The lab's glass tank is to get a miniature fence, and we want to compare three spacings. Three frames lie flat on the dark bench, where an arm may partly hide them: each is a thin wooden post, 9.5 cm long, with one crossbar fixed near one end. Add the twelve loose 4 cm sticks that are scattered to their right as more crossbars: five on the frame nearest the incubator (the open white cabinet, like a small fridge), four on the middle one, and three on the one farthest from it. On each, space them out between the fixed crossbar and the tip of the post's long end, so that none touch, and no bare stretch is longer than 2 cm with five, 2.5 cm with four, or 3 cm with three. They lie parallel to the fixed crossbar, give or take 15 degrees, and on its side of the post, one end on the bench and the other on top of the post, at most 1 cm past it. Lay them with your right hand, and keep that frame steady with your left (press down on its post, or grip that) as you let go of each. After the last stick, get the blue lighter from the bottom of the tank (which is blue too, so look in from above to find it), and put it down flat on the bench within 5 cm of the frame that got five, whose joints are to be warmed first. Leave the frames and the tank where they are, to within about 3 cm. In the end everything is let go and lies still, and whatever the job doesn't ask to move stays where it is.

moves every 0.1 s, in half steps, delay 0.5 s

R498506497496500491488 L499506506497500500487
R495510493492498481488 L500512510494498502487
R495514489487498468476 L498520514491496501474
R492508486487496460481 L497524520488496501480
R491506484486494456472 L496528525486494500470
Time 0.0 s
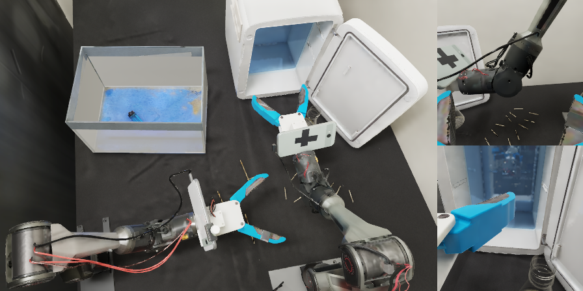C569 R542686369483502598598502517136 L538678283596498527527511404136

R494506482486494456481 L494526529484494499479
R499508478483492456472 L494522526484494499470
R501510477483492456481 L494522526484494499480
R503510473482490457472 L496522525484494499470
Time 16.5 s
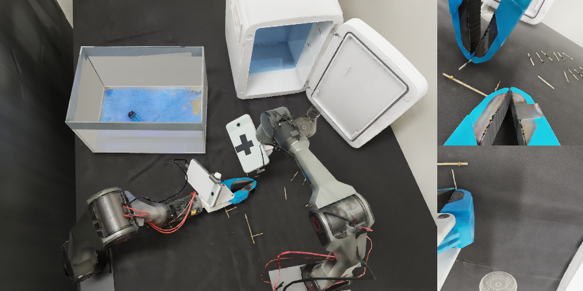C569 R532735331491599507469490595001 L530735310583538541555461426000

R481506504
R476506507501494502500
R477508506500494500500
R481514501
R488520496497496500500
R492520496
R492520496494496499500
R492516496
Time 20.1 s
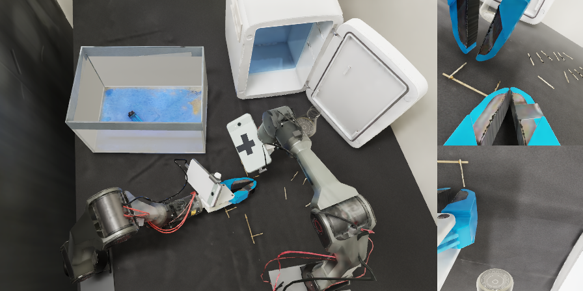C569 R534733331491599509464489593013 L530735310583538541555461426000

R582506471494464487500
R575508474493468490500
R563508478494474492500
R551508481495478493500
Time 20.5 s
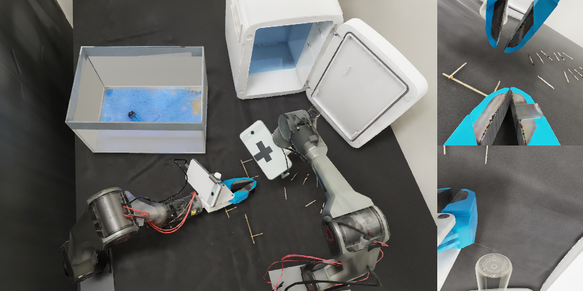C569 R549732327496600507445492583013 L530735310583538541555461426000

R543506484497482495500
R536506489498484497500
R531504495498488497500
R528504498498490497500
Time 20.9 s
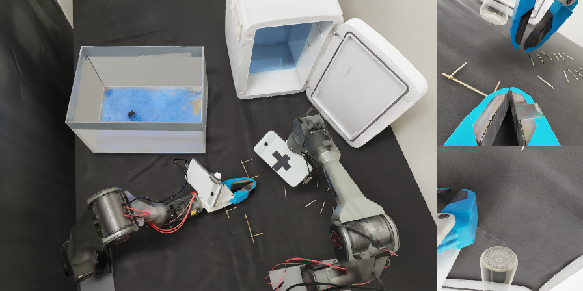C569 R558733324499600504433496574013 L530735310583538541555461426000

R522502499499492498500
R516508498
R510514497
R507518500497498500500
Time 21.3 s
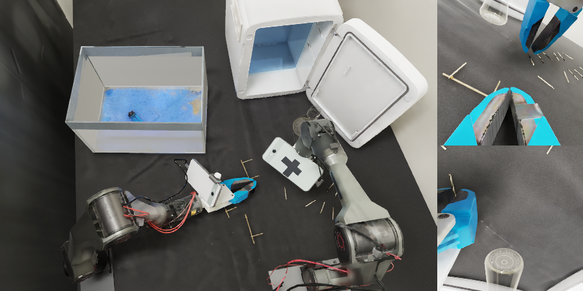C569 R564734321501600501426500567013 L530735310583538541555461426000

R508514504
R506510505
R506506508
R506504508
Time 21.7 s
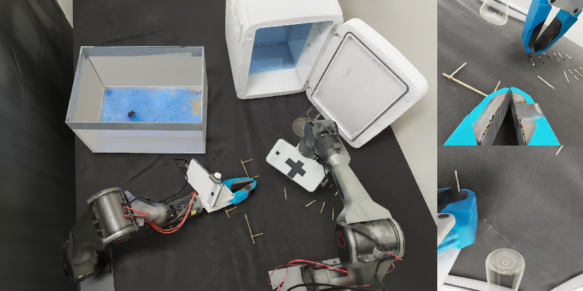C569 R565735320501600500425501566013 L530735310583538541555461426000

R506504508
R506504508
R505502507
R502500506
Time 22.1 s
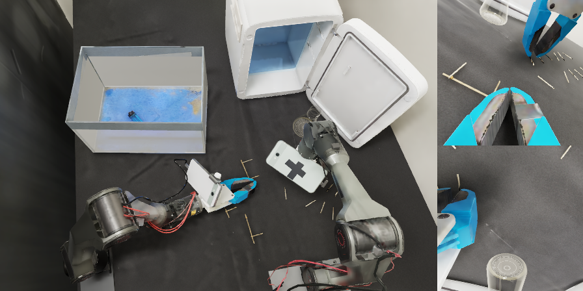C569 R565736320501600499424502566013 L530735310583538541555461426000

hold
hold
hold
hold
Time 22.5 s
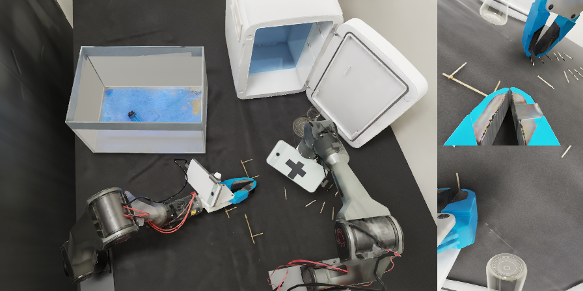C569 R566737320501600499424502565013 L530735310583538541555461426000

hold
hold
hold
hold
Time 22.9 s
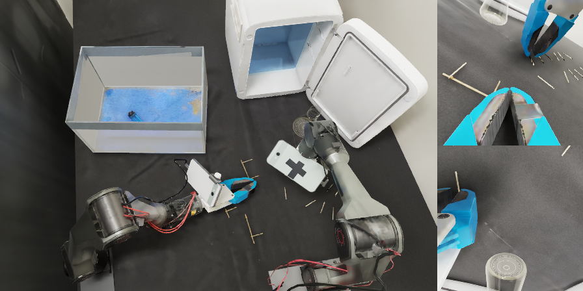C569 R566737321501600499424501565013 L530735310583538541555461426000

R501506502
R502512503
R502516503
R501518502
R500514497
R501510492
R503508490
R503510490
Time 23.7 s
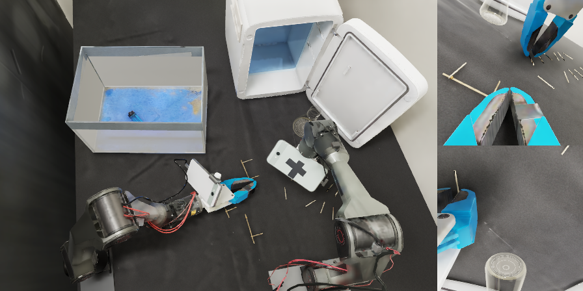C569 R566738322501600500424501565013 L530735310583538541555461426000

R502508489
R502510489
R503508490
R501508492
